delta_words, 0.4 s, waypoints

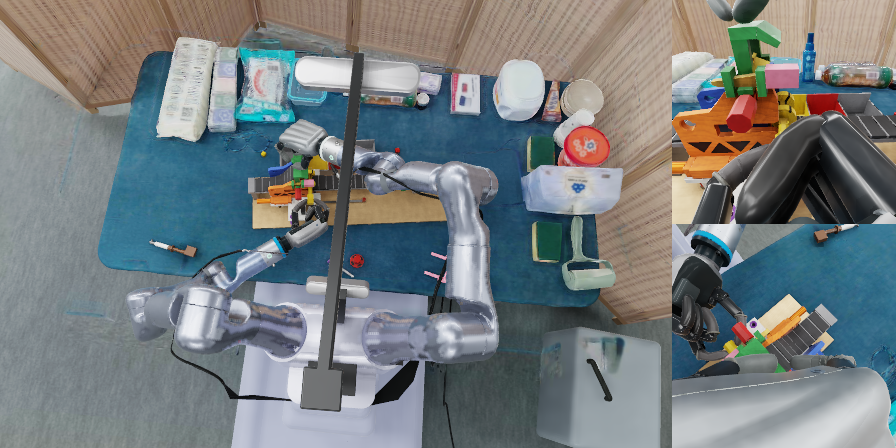R -111 1101 491, -37 85 -37, -76 -5 65, 12, tips -10 102 112, -23 122 132, -28 81 85, -45 82 78, -63 85 73. L -67 1194 426, -3 28 96, 100 1 3, 15, tips -6 94 115, 14 115 144, 16 84 79, 34 89 74, 51 87 66. Camera 1304, 0 96 29, 100 0 0

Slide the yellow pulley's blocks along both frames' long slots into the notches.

R right 2 down 4 near 1 tipright 1 close 1t500500500 L left 7 near 1 tipaway 0 close 15t500500500i500500500m500500500l500500500
